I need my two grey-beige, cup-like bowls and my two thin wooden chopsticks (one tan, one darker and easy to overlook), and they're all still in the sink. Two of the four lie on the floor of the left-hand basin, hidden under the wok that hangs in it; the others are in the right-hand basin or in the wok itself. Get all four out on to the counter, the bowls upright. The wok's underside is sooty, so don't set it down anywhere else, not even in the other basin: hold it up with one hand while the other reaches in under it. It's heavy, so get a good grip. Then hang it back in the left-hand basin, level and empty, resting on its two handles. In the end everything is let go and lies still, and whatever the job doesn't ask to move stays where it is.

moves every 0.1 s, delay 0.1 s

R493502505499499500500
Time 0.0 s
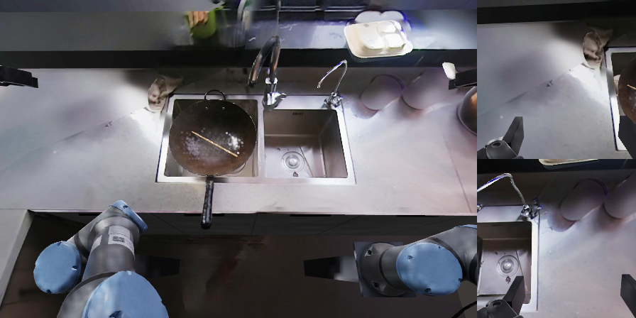C566 R631613349501588548600499499087 L376608347498586551600503499087

R472506519498495500500
R439513538496490499500
R404522551494485498500
R372534552492481497500
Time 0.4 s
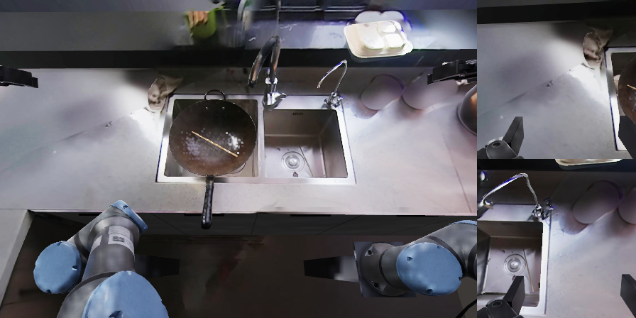C566 R618616358498589545600499508087 L376608347498586551600503499087

R345547542492478496500
R393533522495485498500
R384540508495485497500
R366551493495483496500
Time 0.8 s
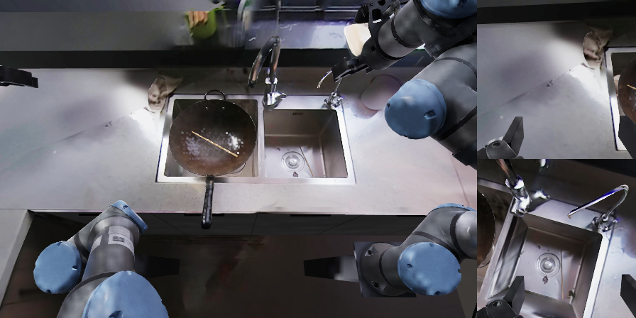C566 R572630372492593535595497530087 L376608347498586551600503499087

R380547492495485495500
R390549477496486495500
R388554464497485495500
R401549466497487496500
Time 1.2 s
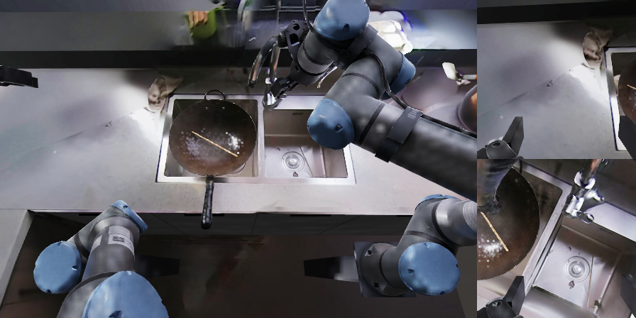C566 R529648368491596528588494548087 L376608347498586551600503499087

R423542464498490496500
R436537464499491497500
R436538461499490497500
R473516483500496499500
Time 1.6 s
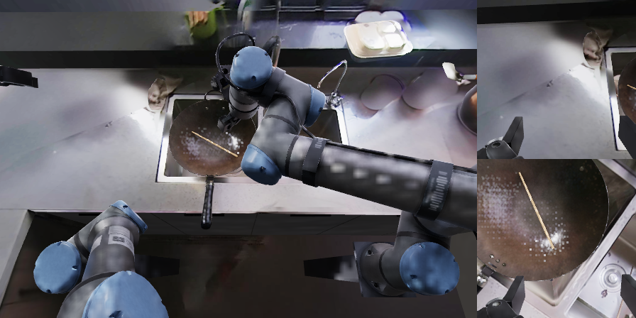C566 R498665354493597524579491561087 L376608347498586551600503499087

R493503497
hold
hold
hold
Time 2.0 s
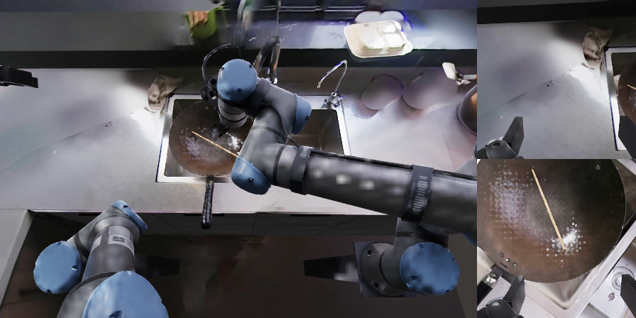C566 R494667352493597524578491562087 L376608347498586551600503499087

hold
R496505502499499499500
R485520509497496498500
R472543518495491496500
R462566527493488495500
R459585531492485494500
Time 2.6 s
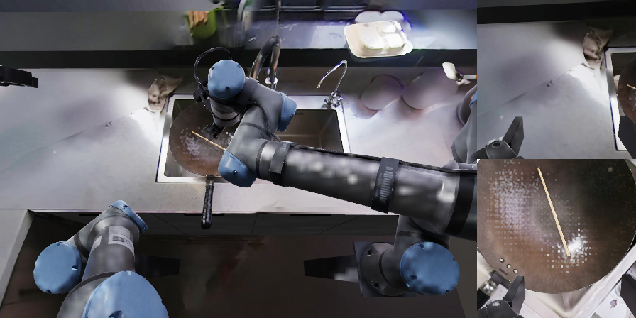C566 R487677356494598519573491568087 L376608347498586551600503499087

R461598533490484495500
R468603532490484495500
R477598528491486497500
R486582522493489498500
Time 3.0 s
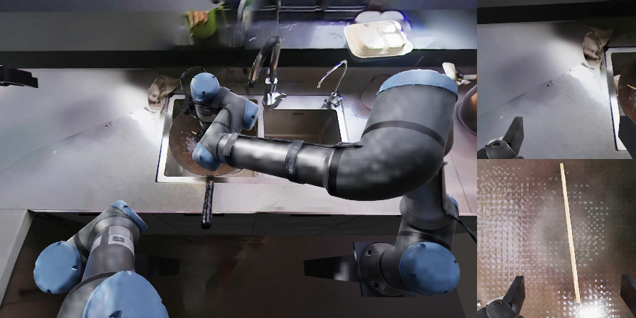C566 R474712368498600507558496581087 L376608347498586551600503499087

R493555513495493499500
R497525506497497499500
R499506501
hold
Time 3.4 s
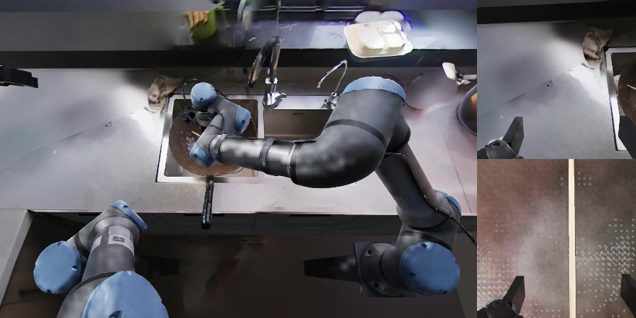C566 R471730373499600501551500586087 L376608347498586551600503499087

hold
hold
R500505501502499503464
R500508502503498505464
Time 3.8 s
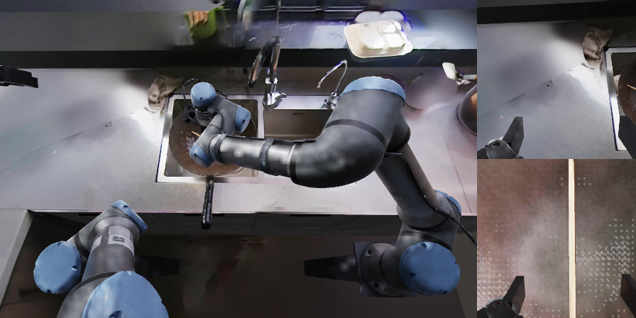C566 R471730373499600501551500586086 L376608347498586551600503499087

R501508501503498504466
R499504501501499502476
R499504501500500501491
R499506500500500501494
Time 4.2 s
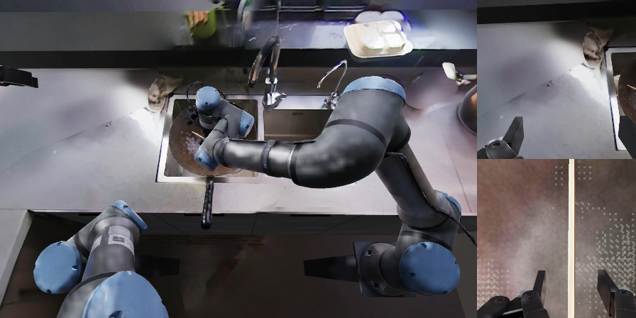C566 R471733374495600503549500587048 L376608347498586551600503499087

R500507501
R500506500
R500506500
R499505500
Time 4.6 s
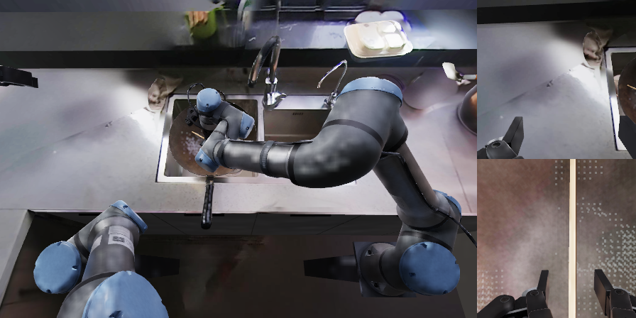C566 R471735374494600503549500587045 L376608347498586551600503499087

R499503500501500500460
R500501500500500500460
R500500500500500500460
R500500500500500500473
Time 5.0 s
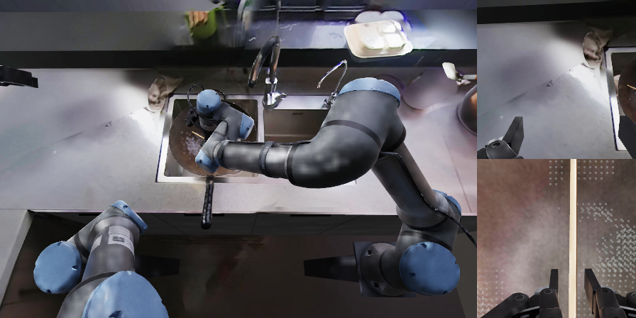C566 R471736374494600503549500587019 L376608347498586551600503499087

R499499500500500500488
R499499500500500501493
R500500499500500500493
R500500500500500500493
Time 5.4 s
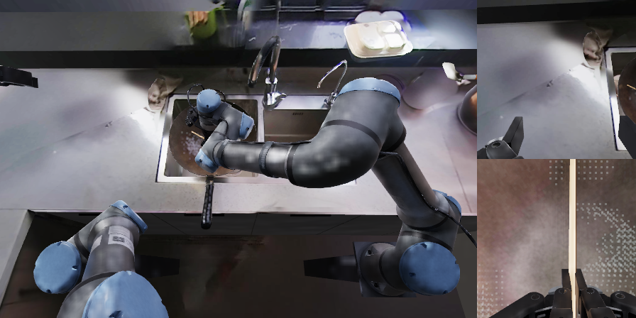C566 R471736374494600503549500587006 L376608347498586551600503499087

hold
hold
hold
hold
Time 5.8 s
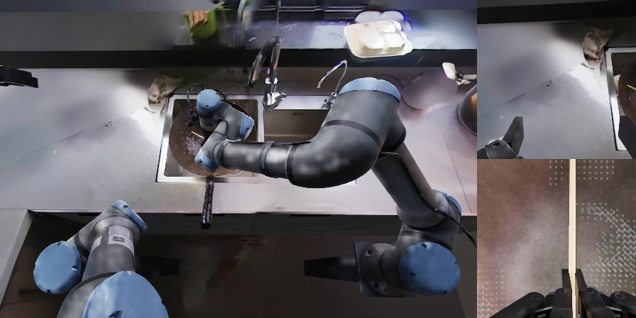C566 R471736374494600503549500587006 L376608347498586551600503499087

R500494500
R500488500
R500483500
R500488500
R500494501
hold
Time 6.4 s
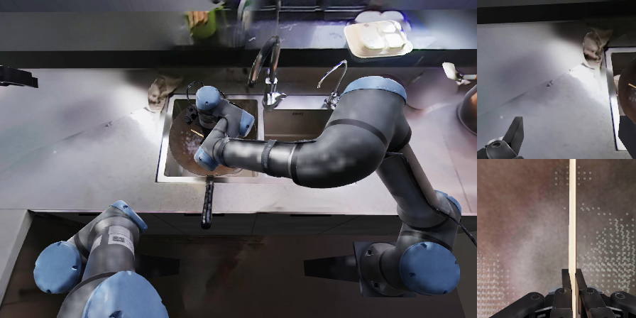C566 R471732374494600503549500587006 L376608347498586551600503499087

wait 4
R501492497
R507475490
R518452478
R530433467
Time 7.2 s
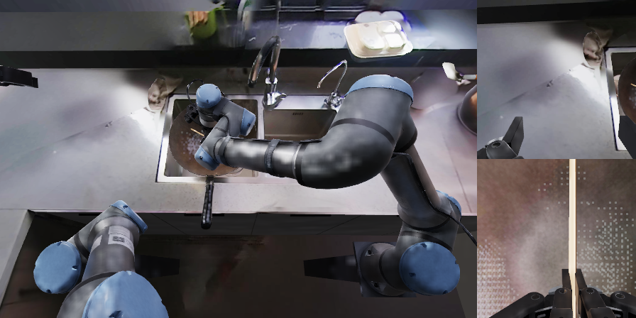C566 R473726372494600503549500587006 L376608347498586551600503499087

R542420458
R552417452
R561421448
R566431447
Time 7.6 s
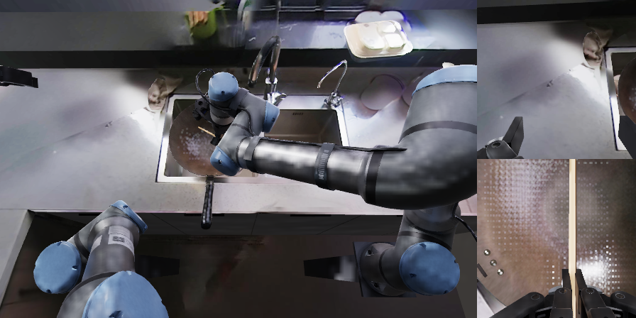C566 R488698356494600503549500587006 L376608347498586551600503499087

R567443450
R561457457
R550471467
R532485479
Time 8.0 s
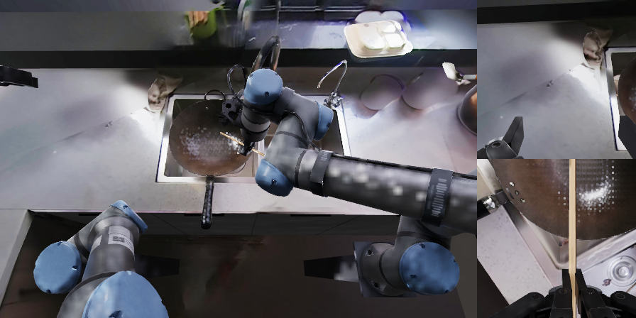C566 R510678339494600503549500587006 L376608347498586551600503499087

R515495491
R504500498
hold
hold
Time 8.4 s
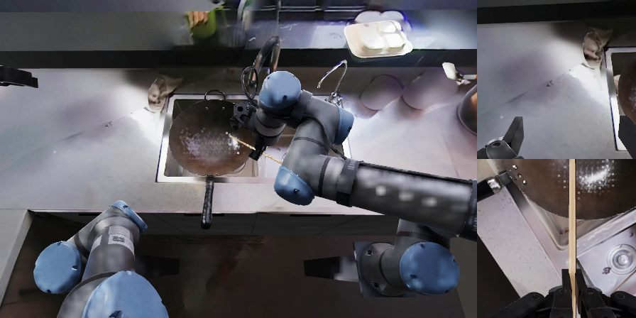C566 R516675335494600503549500587006 L376608347498586551600503499087

hold
R506503504500501500494
R520509516499505500494
R542517532499512500494
R566526545499519499494
R589533550499524498494
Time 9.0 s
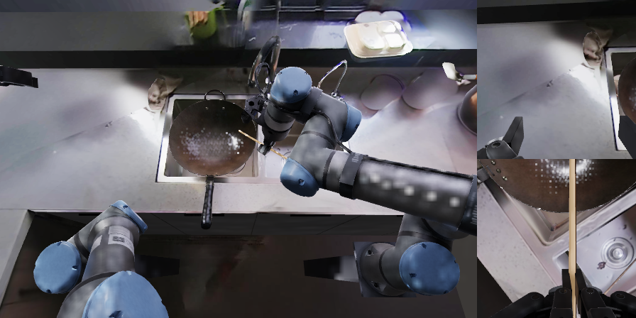C566 R529680344495600503560501580006 L376608347498586551600503499087

R607537550499527498494
R622540542499530499494
R630541529499532499494
R632540513498533499494
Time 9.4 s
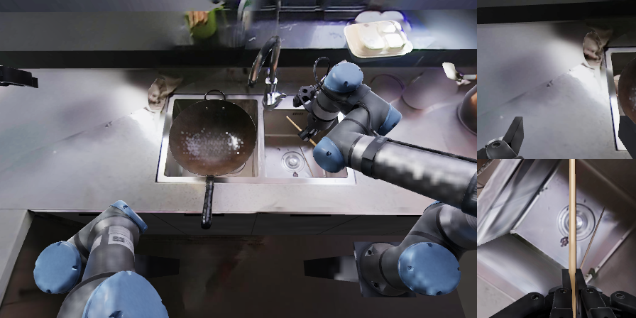C566 R566693357497600503582500558006 L376608347498586551600503499087

R627537497498532499494
R617534484498530499494
R602530475498527499494
R582524472499523500494
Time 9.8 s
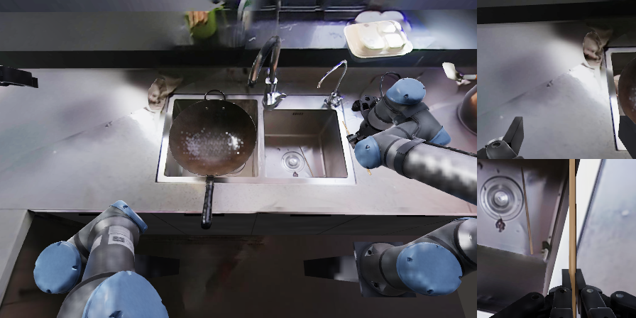C566 R611706355500600501598500521006 L376608347498586551600503499087

R560518474499517500494
R536511482500510500494
R515505492499504500494
R504501498
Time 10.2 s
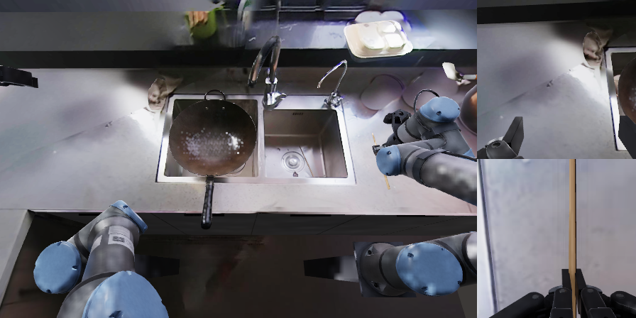C566 R632712346500600500600500502006 L376608347498586551600503499087

hold
hold
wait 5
R500504501
R499507501
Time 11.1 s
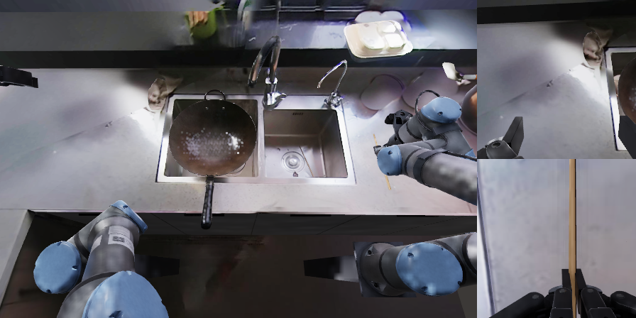C566 R632712346500600499600500501006 L376608347498586551600503499087

R499510501501501500494
R499509500
R500508500
R500505500
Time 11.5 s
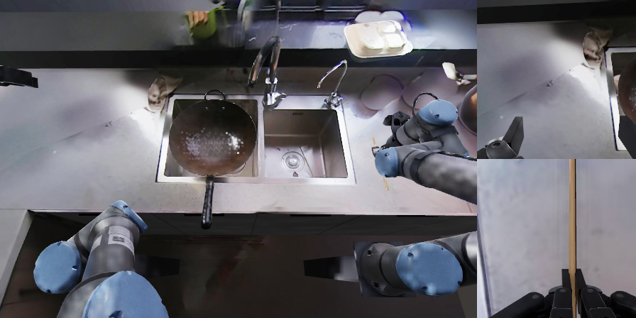C566 R632715346500600500600500500006 L376608347498586551600503499087

R500505499
R500505499
R500504499
R501502499500500500520
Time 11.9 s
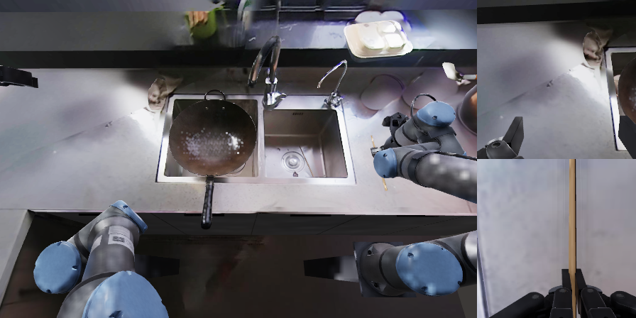C566 R632717347500600500600500500006 L376608347498586551600503499087

R501501499500500500520
R500501499500500500519
R500501499500500500508
hold
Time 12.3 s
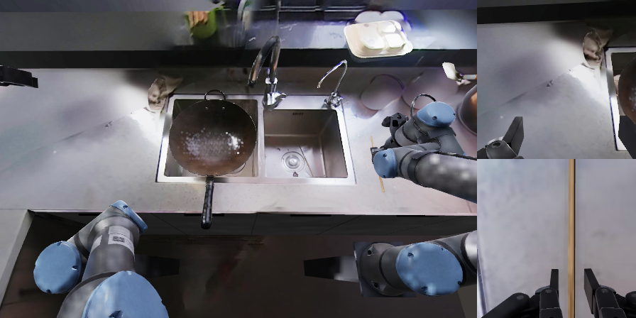C566 R632717346500600500600500500026 L376608347498586551600503499087

hold
hold
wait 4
R500494500500500500519
R500488500500500500519
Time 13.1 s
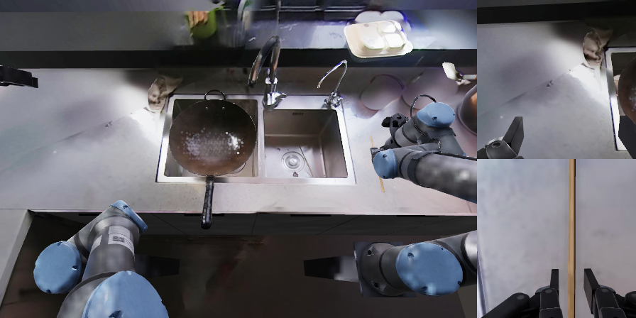C566 R632717346500600500600500500026 L376608347498586551600503499087

R500482501500500500517
R499488502500500500505
R499494501
hold
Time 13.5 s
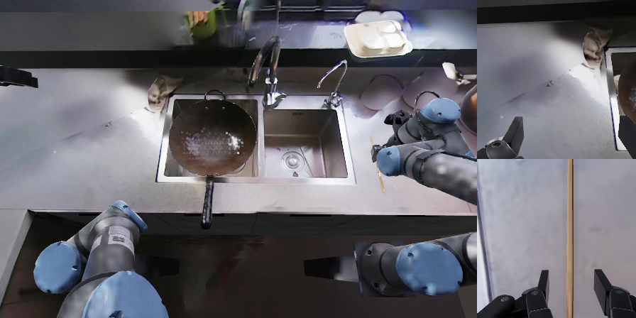C566 R632713346500600500600500500045 L376608347498586551600503499087

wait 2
R492497506500498499500
R472490521501494496500
R444480537501488492500
R419472544502483489500
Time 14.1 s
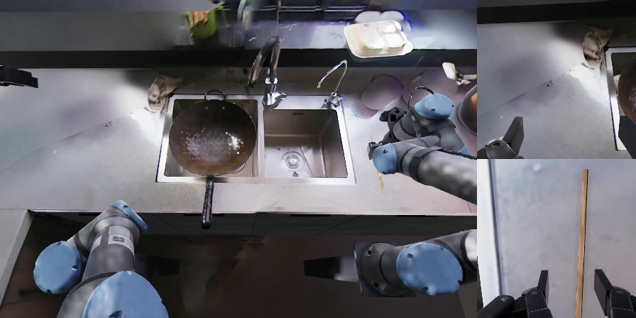C566 R626711351503600500600497505045 L376608347498586551600503499087

R407469539503482489500
R412471528504484491500
R438479516503489494500
R471490507501495497500
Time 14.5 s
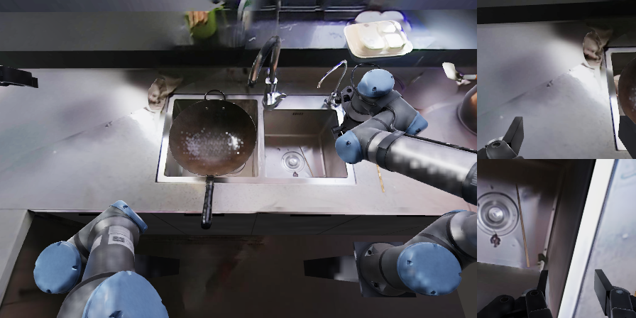C566 R596700364515599506596484525045 L376608347498586551600503499087

R493497502
hold
hold
hold
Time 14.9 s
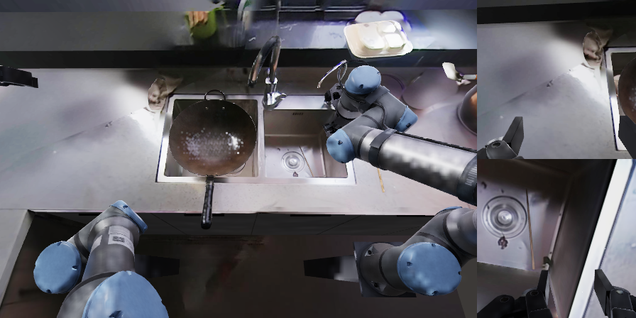C566 R591699365516598506595483528045 L376608347498586551600503499087

hold
R497507501
R491525503498500500500
R484551505495499500500
R480576504492499499500
R480593501492499499500
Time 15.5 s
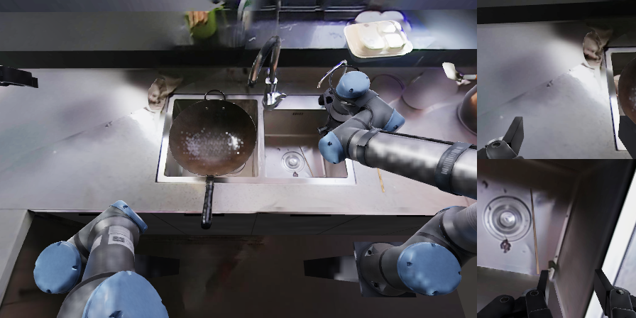C566 R586714367516599502594484529045 L376608347498586551600503499087

R483603494491500499500
R489603486491501500500
R494595481492501500500
R499576481494500500500
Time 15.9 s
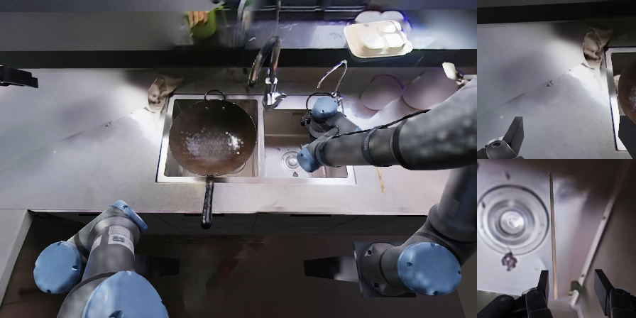C566 R582746364516598492595487530045 L376608347498586551600503499087

R500549486496500499500
R501522493
R500506498
hold
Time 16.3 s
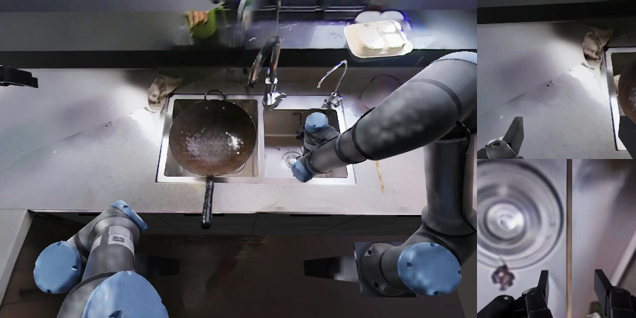C566 R582763360517598487595487530045 L376608347498586551600503499087

hold
hold
R500504499500500500472
R501508499499500500472
R501510498499500501475
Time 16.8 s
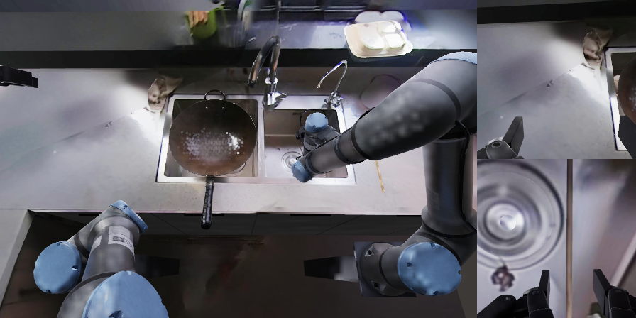C566 R582763360517598487595487530035 L376608347498586551600503499087

R500508499500500501491
R501507499
R502507499
R502507498
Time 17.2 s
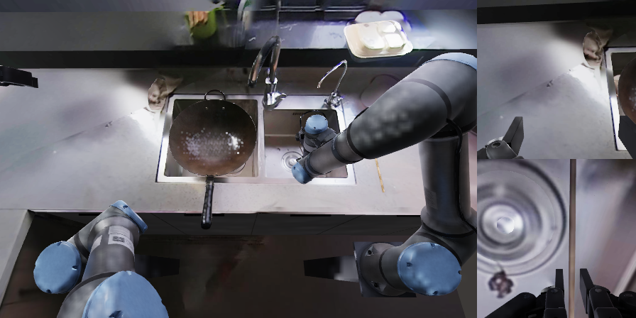C566 R582766359516598487595488530018 L376608347498586551600503499087

R502505499
R501504499
R501503499500500499491
R501502500500500500491
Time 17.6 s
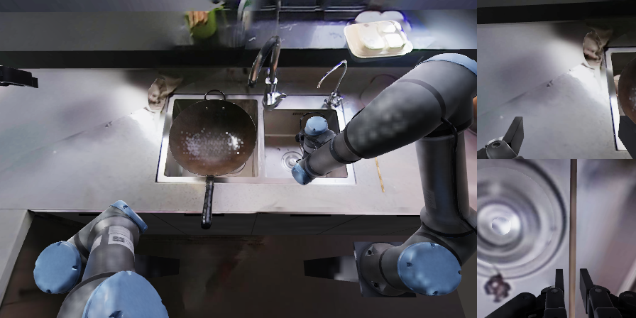C566 R582768359516598487595488530017 L376608347498586551600503499087

R500500500500500500492
hold
hold
hold
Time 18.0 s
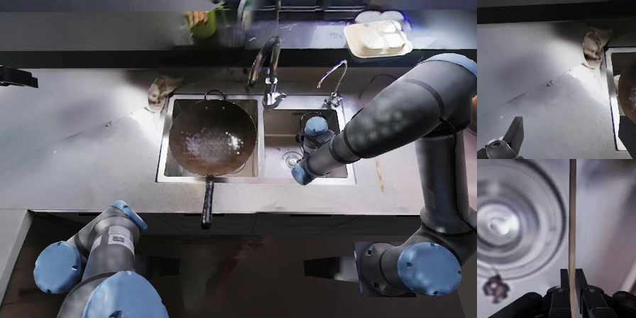C566 R582768359516598487595488530009 L376608347498586551600503499087

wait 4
R500500500
R500501500
R500501500500500500491
R500501500500500500491
R501501500500500500492
R501501500500500500494
R500501500500500500494
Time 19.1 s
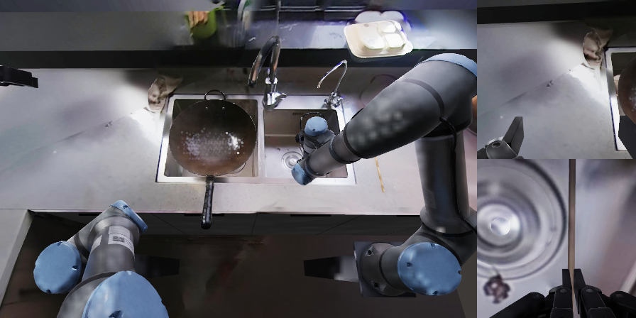C566 R582768359516598487595488530005 L376608347498586551600503499087

R501501499499500500494
hold
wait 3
R501495499
R501489499
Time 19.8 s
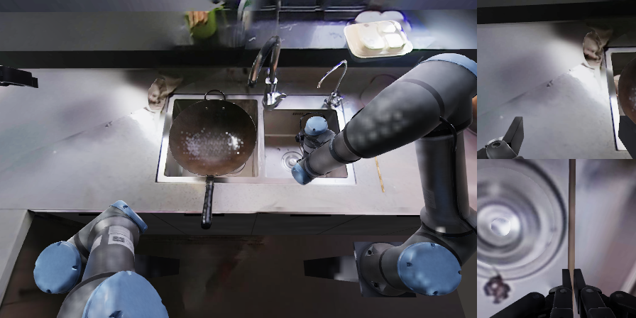C566 R582768359516598487595489530005 L376608347498586551600503499087

R500483500
R500488500
R500495500
hold
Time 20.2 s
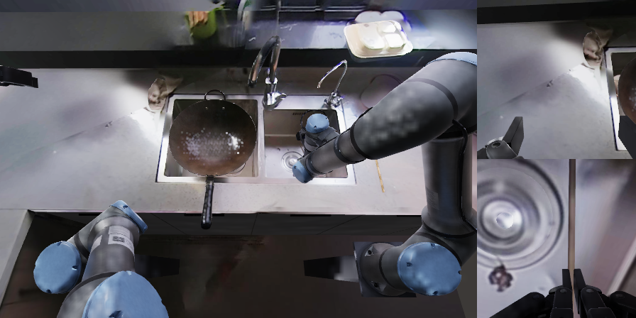C566 R582764359516598486595488530005 L376608347498586551600503499087

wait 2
R500492502
R500472506
R501443510
R503417511
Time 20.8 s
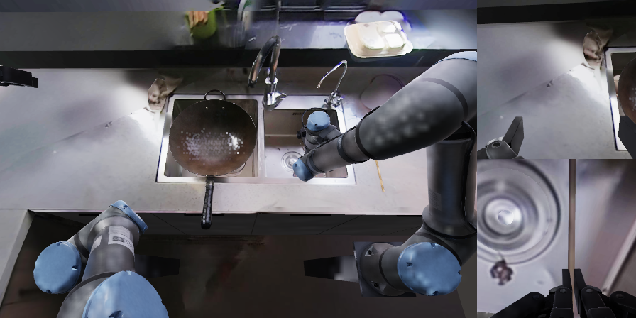C566 R582759360516598486595489530005 L376608347498586551600503499087

R509402507
R515398500
R519406494
R518423490501501501494
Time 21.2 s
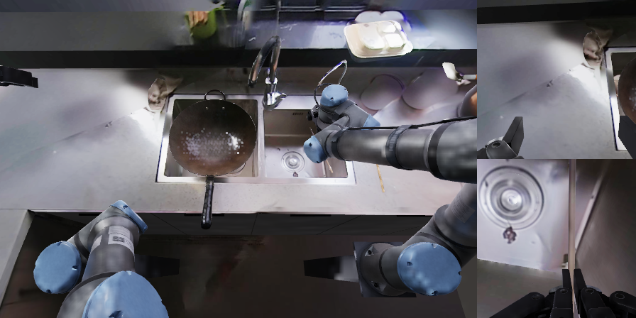C566 R586725361516598486595489530005 L376608347498586551600503499087

R513450492
R506477495
R502494498
hold
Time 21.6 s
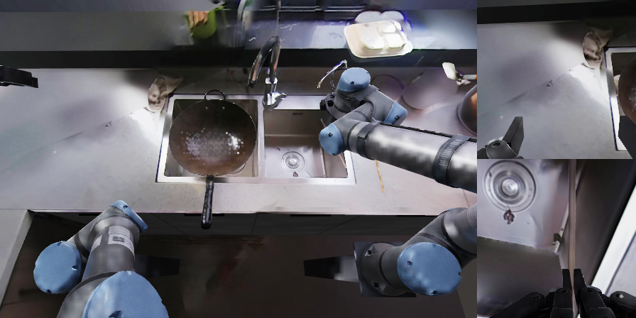C566 R590708358515598487595489529005 L376608347498586551600503499087

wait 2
R511501497499502501494
R538504487499509503494
R569508472498516506494
R584510459499521508494
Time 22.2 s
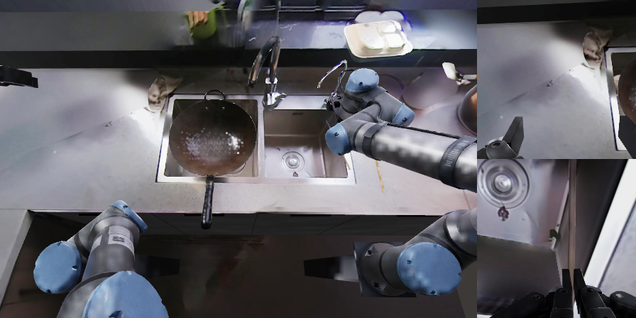C566 R598709355512598485597492523005 L376608347498586551600503499087

R576510455499520508494
R551507465500515505494
R523503483500507502494
R505501496
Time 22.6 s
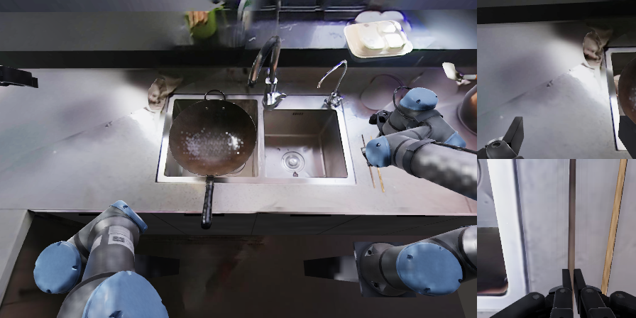C566 R622712341500598482600500501005 L376608347498586551600503499087

hold
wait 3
R500504500
R501507500
R501510499
